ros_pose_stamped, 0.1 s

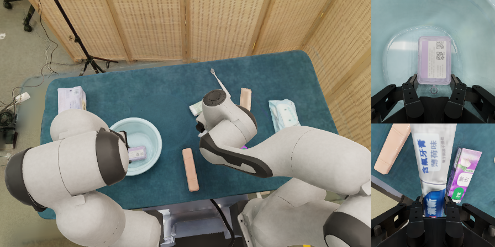R 256 -126 167, -19 -18 -97, 68 -74 0, 30. L 313 285 30, 2 -31 -95, -100 -8 1, 55. Camera -27 37 1142, 38 -2 -92, -10 -99 -2
right_pose: {position: {x: 0.2556, y: -0.1260, z: 0.1672}, orientation: {x: 0.924, y: 0.360, z: -0.123, w: 0.049}}
right_gripper: {position: 0.0300}
left_pose: {position: {x: 0.3134, y: 0.2848, z: 0.0295}, orientation: {x: 0.727, y: -0.668, z: 0.114, w: 0.108}}
left_gripper: {position: 0.0555}

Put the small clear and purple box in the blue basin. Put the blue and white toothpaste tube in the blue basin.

right_pose: {position: {x: 0.2626, y: -0.0923, z: 0.1669}, orientation: {x: 0.931, y: 0.337, z: -0.137, w: 0.045}}
right_gripper: {position: 0.0003}
left_pose: {position: {x: 0.3136, y: 0.2848, z: 0.0296}, orientation: {x: 0.727, y: -0.668, z: 0.114, w: 0.108}}
left_gripper: {position: 0.0684}
